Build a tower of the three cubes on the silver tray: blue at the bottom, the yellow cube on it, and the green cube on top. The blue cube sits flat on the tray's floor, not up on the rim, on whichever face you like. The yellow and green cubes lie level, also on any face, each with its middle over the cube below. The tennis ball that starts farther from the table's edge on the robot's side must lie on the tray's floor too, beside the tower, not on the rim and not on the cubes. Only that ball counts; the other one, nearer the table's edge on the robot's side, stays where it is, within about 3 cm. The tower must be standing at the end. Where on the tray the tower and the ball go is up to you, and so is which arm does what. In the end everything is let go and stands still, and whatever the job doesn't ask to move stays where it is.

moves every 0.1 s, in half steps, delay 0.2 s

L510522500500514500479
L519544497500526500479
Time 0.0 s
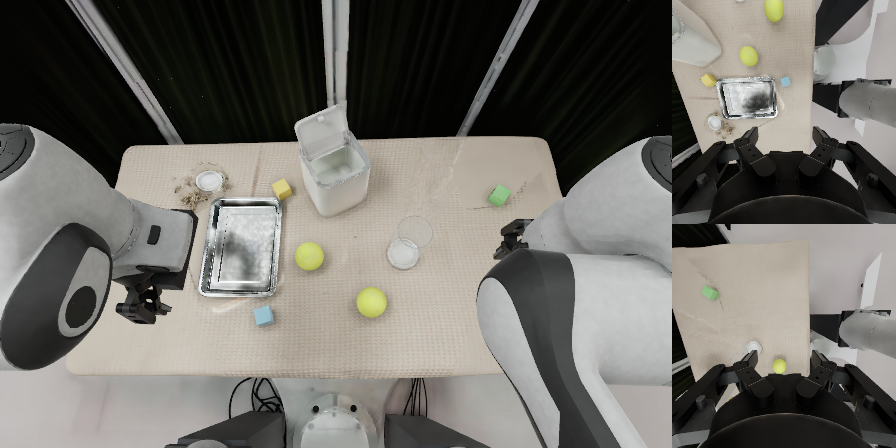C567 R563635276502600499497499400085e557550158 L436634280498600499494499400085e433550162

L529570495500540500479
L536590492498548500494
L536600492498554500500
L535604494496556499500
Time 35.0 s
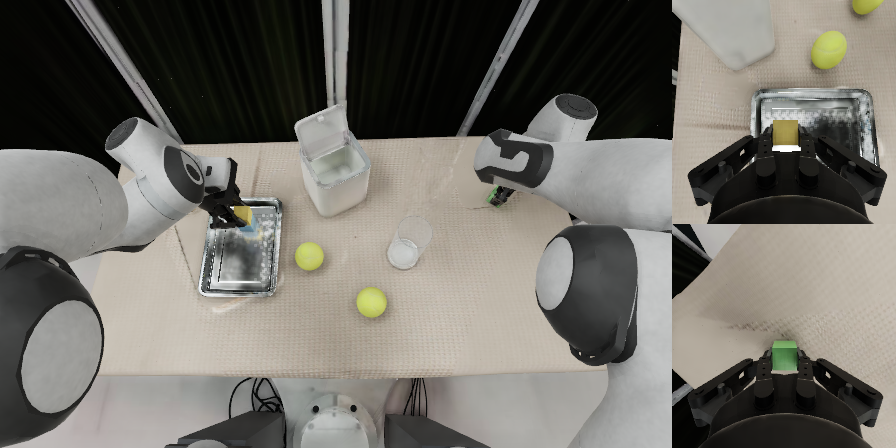C567 R603706352500600500440500420033e573576260 L444695335535594499498499400032e431558248

R499498496498500500468
R499498496
R499470494 L498498502500504500531
R497444493 L498498500500502500531
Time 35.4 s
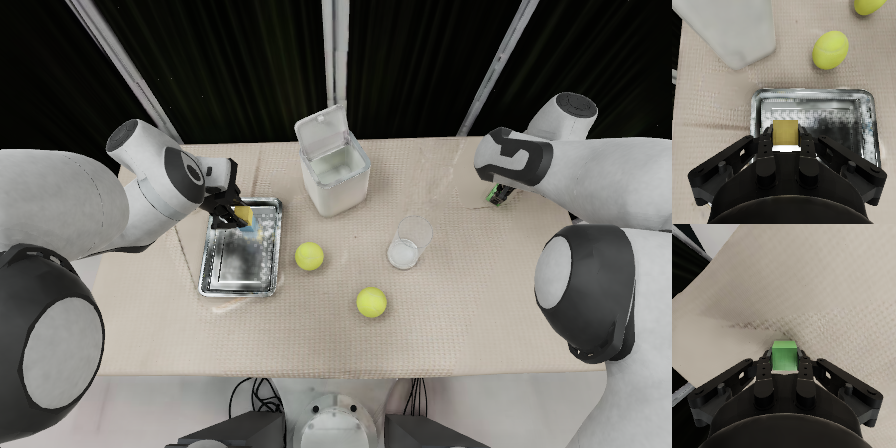C567 R603706352500600500440500420033e573576260 L444696335536593499498500400032e431559249

R487416492498496500490 L498498500500502500531
R478392488500492500490 L500500498500502500524
R471378481500490500490 L501498496500502500512
R477402476498492500490 L501498496
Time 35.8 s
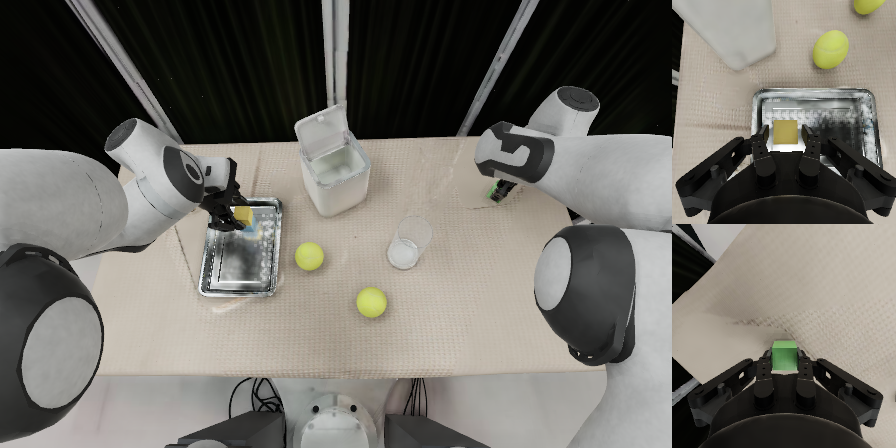C567 R602700354500600500441500420033e572574258 L443695335536593499498500400063e431559249

R459398467498488500490 L501470496
R440392460498486498490 L501442496
R414386456498482498490 L473406494499500506500
R394378451496480497490 L442376485498500512500
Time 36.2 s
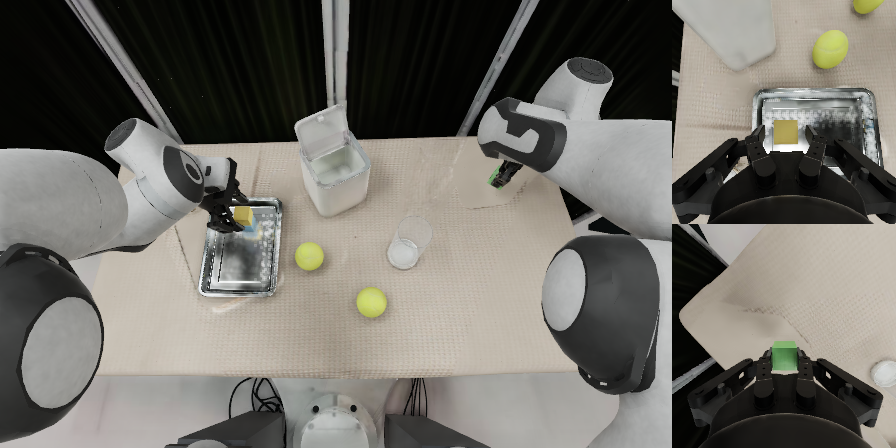C567 R596686355499600501443500418033e569567253 L444695336536593500497501400063e431558247

R381382446497480495490 L399368474497498520500
R377392446499482496490 L370374465496496524500
R391412446499484496490 L371400461496496524500
R409432447499486496490 L383426459495496521500
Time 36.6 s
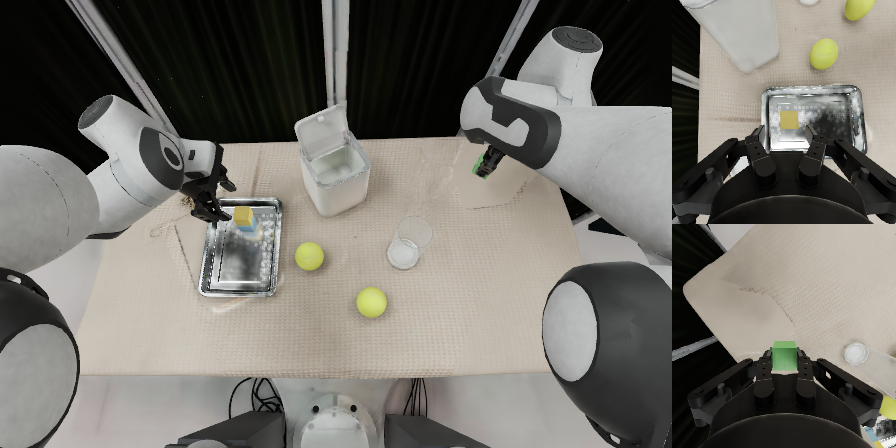C567 R578671354498600500451499413033e564560246 L434679337532595501495502400063e430553241

R425446449499488494490 L399446459495496521500
R455460454499492494490 L431464465493496517500
R454464456499492494490 L432466467493496517500
R448462457497490493490 L426464466495496517500
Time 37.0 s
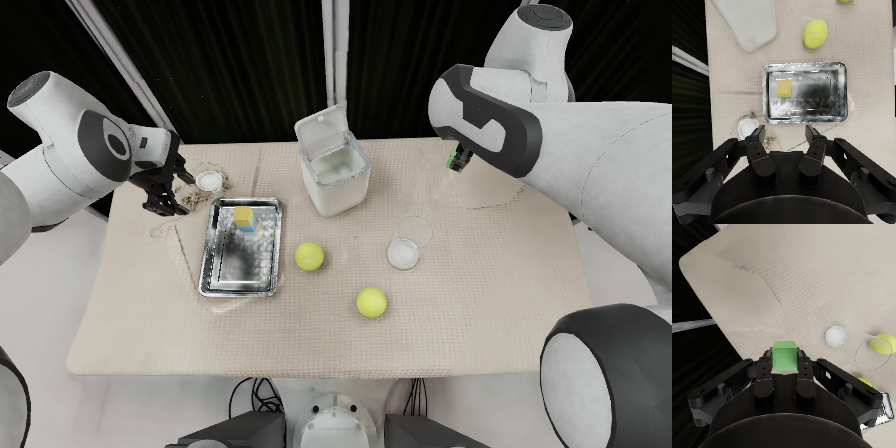C567 R562663352497600501456499410033e560556241 L417670335524597501496503400063e428550234

R436458457499490494490 L412458468495496519500
R446460461499492494490 L424458470495496517500
R442460460499490494490 L420458469495496517500
R442462458499490494490 L416458468495496517500
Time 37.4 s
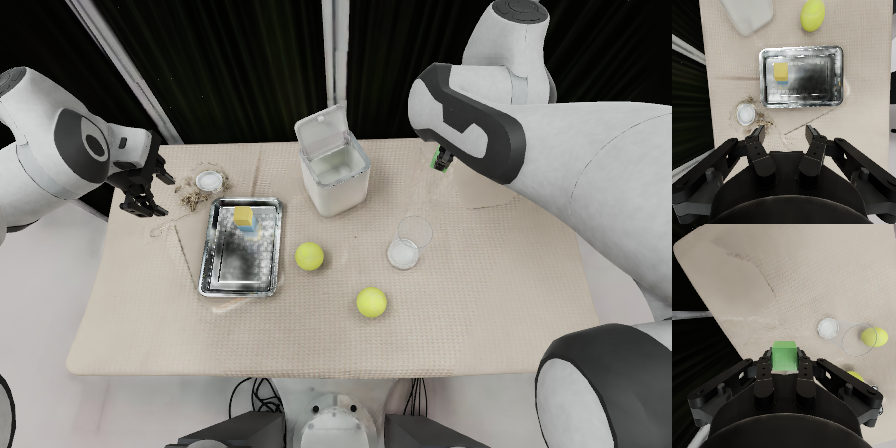C567 R552659350497600500459499409033e557554238 L406668333518598501496502400063e426549232

R436462459499490492490 L408460469495496519500
R451466462501492492490 L424464470495496515500
R447466463501490492490 L420466471495496515500
R445466465501490494490 L416470470495498517500
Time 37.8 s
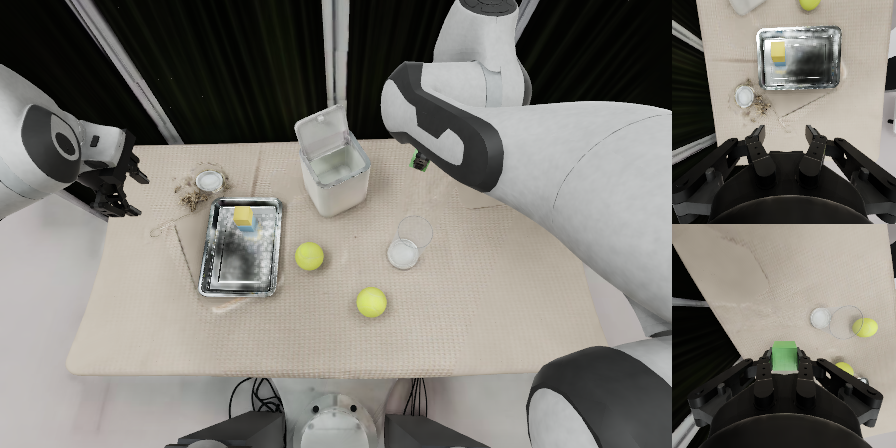C567 R540656348497600500462499407033e555553236 L395664332512599501496502400063e425549231

R437466464499490494490 L406470469495500519500
R451470466499492492490 L422474471495500515500
R446470469501490492490 L429486472496500514500
R442470470501490492490 L435500475496502512500
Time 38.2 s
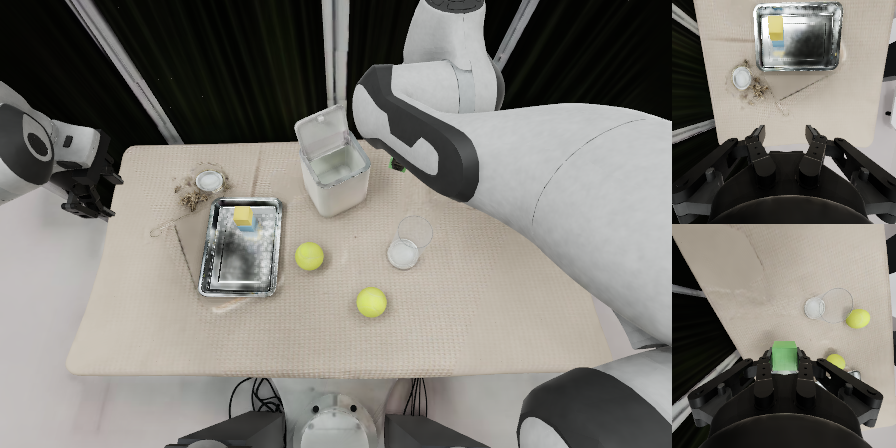C567 R529653346497600499466498406033e552552235 L383662330506600502498502400063e423548230

R434470471501490492490 L433510477496502512500
R452472474501492492490 L444512483496502512500
R449474476501492492490 L458510487496502510500
R445478477501490492490 L473506494496502510500
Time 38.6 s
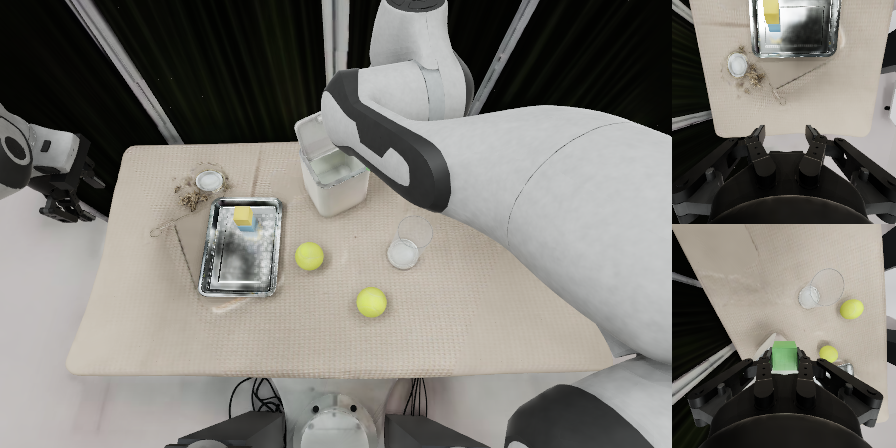C567 R517651344497600499470499405033e550552234 L375662327504600501498501400063e422549230

R435480477501490492490 L482502497496502510500
R452484482501492492490 L484498499496502510500
R446488485501490492490 L484498499498500510500
R441492489501490494490 L488498500499500506500
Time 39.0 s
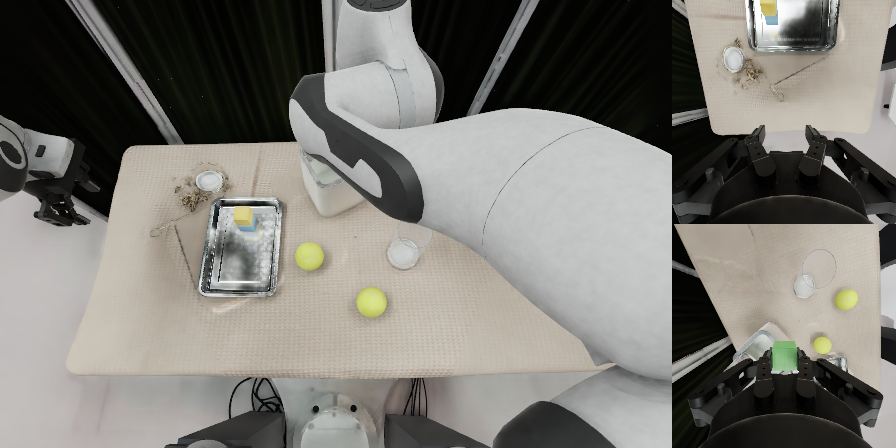C567 R506649342497600500473499404033e547552234 L373663327503600500497501400063e421549230

R431496489501490494490 L492500499
R448498494501492492490
R444500493501490492490
R440502492501490492490
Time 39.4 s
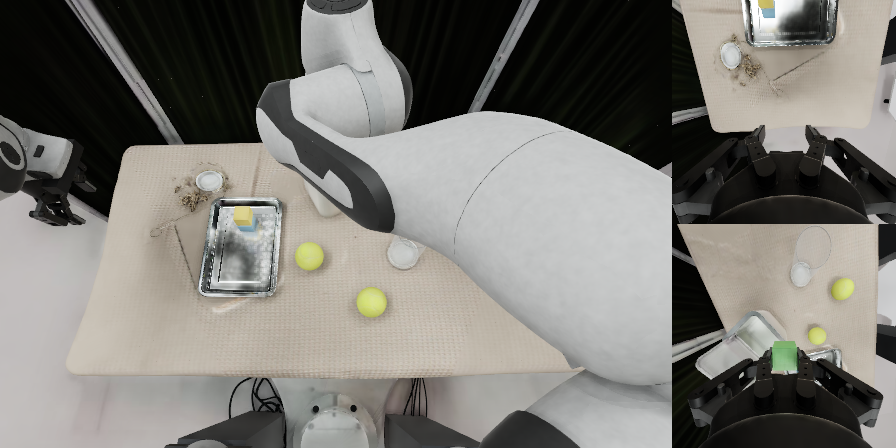C567 R495649340497600500477499403033e545553235 L372663326501600500496500400063e421549231

R430502493501490492490
R446502493501492492490
R442504495501492494490
R440508496501490494490
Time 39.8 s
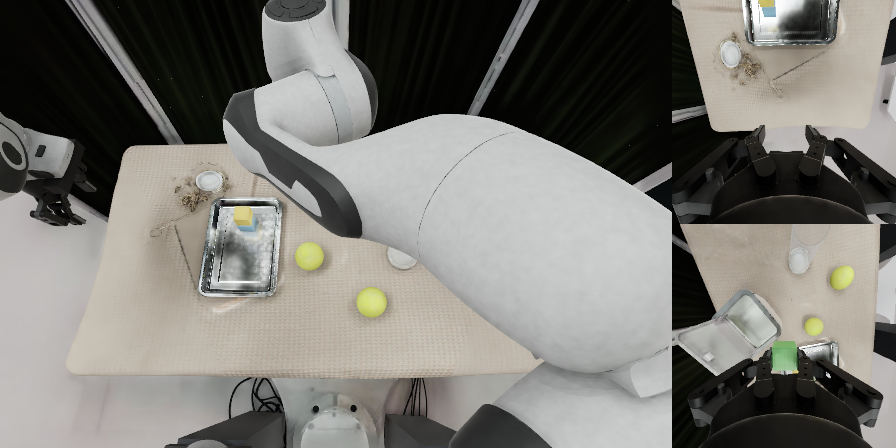C567 R483650338497600499481499402033e541556237 L372663327500600500497500400063e422549231

R432510495503490494490
R448508498503492492490
R444512497503492492490
R440516496503490492490
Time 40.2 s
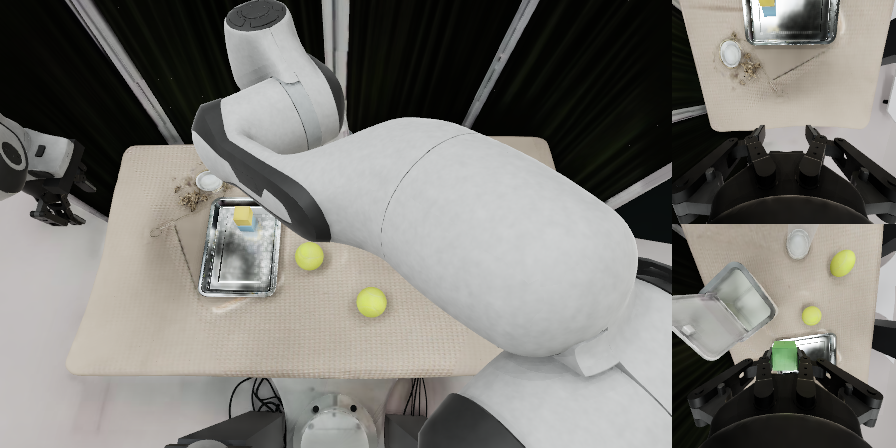C567 R472652337497600499485498401033e537559240 L372663326500600500497500400063e422549231

R430520497503488494490
R448516498503490494490
R447524500503492494490
R447530502503492494490
